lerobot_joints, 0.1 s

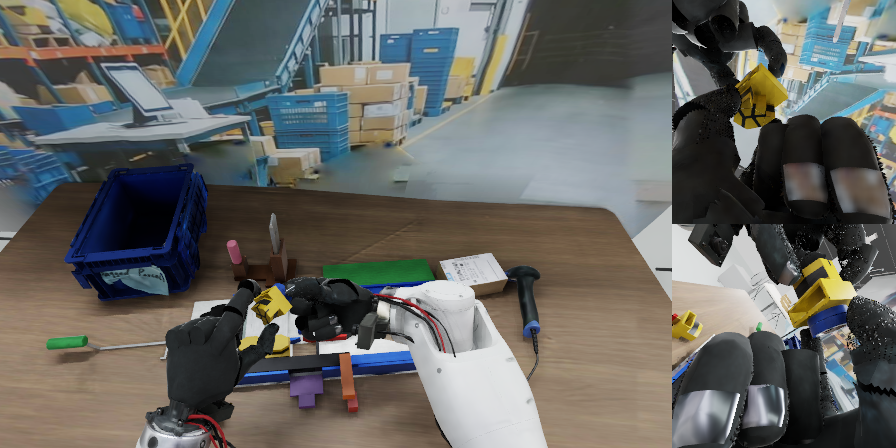R joints -84 -86 77 -87 9 35 53, 386 61 232, -5 78 62, -25 -62 75, 31, tips -16 -120 191, -13 -168 192, -19 -128 102, 4 -122 105, 16 -120 95. L joints 97 -43 -38 -109 44 25 67, 355 87 244, 65 -74 -18, 63 40 67, 38, tips -23 109 195, -24 163 199, -21 118 118, -1 113 120, 10 115 110. Camera 85 -14 684, 70 -1 -71, -2 -100 -1
{"right_j1.pos": -84.1, "right_j2.pos": -86.4, "right_j3.pos": 77.4, "right_j4.pos": -87.2, "right_j5.pos": 9.2, "right_j6.pos": 35.5, "right_j7.pos": 52.5, "right_grip.pos": 33, "right_thumb_x.pos": -16.3, "right_thumb_y.pos": -120.2, "right_thumb_z.pos": 191.2, "right_index_x.pos": -12.8, "right_index_y.pos": -168.0, "right_index_z.pos": 191.9, "right_middle_x.pos": -18.9, "right_middle_y.pos": -127.7, "right_middle_z.pos": 102.2, "right_ring_x.pos": 4.0, "right_ring_y.pos": -121.9, "right_ring_z.pos": 105.0, "right_little_x.pos": 16.2, "right_little_y.pos": -120.2, "right_little_z.pos": 94.8, "left_j1.pos": 97.2, "left_j2.pos": -43.4, "left_j3.pos": -37.5, "left_j4.pos": -108.9, "left_j5.pos": 43.6, "left_j6.pos": 25.4, "left_j7.pos": 66.5, "left_grip.pos": 40, "left_thumb_x.pos": -23.2, "left_thumb_y.pos": 108.8, "left_thumb_z.pos": 195.3, "left_index_x.pos": -23.6, "left_index_y.pos": 162.9, "left_index_z.pos": 198.7, "left_middle_x.pos": -20.7, "left_middle_y.pos": 118.3, "left_middle_z.pos": 118.5, "left_ring_x.pos": -1.4, "left_ring_y.pos": 113.5, "left_ring_z.pos": 120.0, "left_little_x.pos": 9.9, "left_little_y.pos": 114.8, "left_little_z.pos": 110.2}

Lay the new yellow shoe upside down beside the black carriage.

{"right_j1.pos": -84.1, "right_j2.pos": -86.4, "right_j3.pos": 77.4, "right_j4.pos": -87.2, "right_j5.pos": 9.2, "right_j6.pos": 35.4, "right_j7.pos": 52.5, "right_grip.pos": 20, "right_thumb_x.pos": -17.1, "right_thumb_y.pos": -119.6, "right_thumb_z.pos": 191.4, "right_index_x.pos": -12.8, "right_index_y.pos": -167.9, "right_index_z.pos": 191.9, "right_middle_x.pos": -18.9, "right_middle_y.pos": -127.7, "right_middle_z.pos": 102.2, "right_ring_x.pos": 4.0, "right_ring_y.pos": -121.8, "right_ring_z.pos": 105.0, "right_little_x.pos": 16.2, "right_little_y.pos": -120.2, "right_little_z.pos": 94.8, "left_j1.pos": 101.7, "left_j2.pos": -37.9, "left_j3.pos": -38.6, "left_j4.pos": -112.0, "left_j5.pos": 42.2, "left_j6.pos": 25.3, "left_j7.pos": 70.6, "left_grip.pos": 47, "left_thumb_x.pos": -24.6, "left_thumb_y.pos": 107.5, "left_thumb_z.pos": 195.5, "left_index_x.pos": -24.2, "left_index_y.pos": 163.8, "left_index_z.pos": 199.0, "left_middle_x.pos": -20.7, "left_middle_y.pos": 118.3, "left_middle_z.pos": 118.4, "left_ring_x.pos": -1.4, "left_ring_y.pos": 113.5, "left_ring_z.pos": 119.9, "left_little_x.pos": 9.9, "left_little_y.pos": 114.8, "left_little_z.pos": 110.2}
